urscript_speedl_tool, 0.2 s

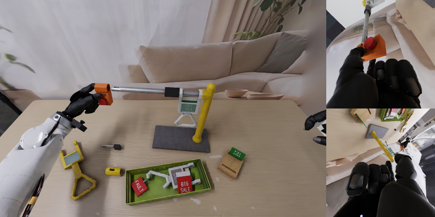R 373 314 218, -96 26 -1, 1 1 -100, 20, tips -8 -136 199, 10 -161 200, -4 -123 119, -5 -129 104, 21 -117 96. L -228 348 426, 84 -54 4, 7 19 98, 24, tips -15 140 203, 5 167 191, -4 127 108, 4 136 94, 15 128 80. Camera 622, -1 72 70, 100 1 0

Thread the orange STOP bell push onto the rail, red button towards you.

speedl(in_tool([0.000, 0.000, 0.000, 0.00, 0.00, 0.00]), a=5) # right
rq_move(191) # right
set_thumb([0.000, 0.000, 0.000]) # right
set_index([0.000, 0.000, 0.000]) # right
set_middle([0.000, 0.000, 0.000]) # right
set_ring([0.000, 0.000, 0.000]) # right
set_little([0.000, 0.000, 0.000]) # right
speedl(in_tool([0.034, 0.000, 0.056, 0.00, 0.00, 0.00]), a=5) # left
rq_move(255) # left
set_thumb([0.000, 0.000, 0.000]) # left
set_index([0.000, 0.000, 0.000]) # left
set_middle([0.000, 0.000, 0.000]) # left
set_ring([0.000, 0.000, 0.000]) # left
set_little([0.000, 0.000, 0.000]) # left
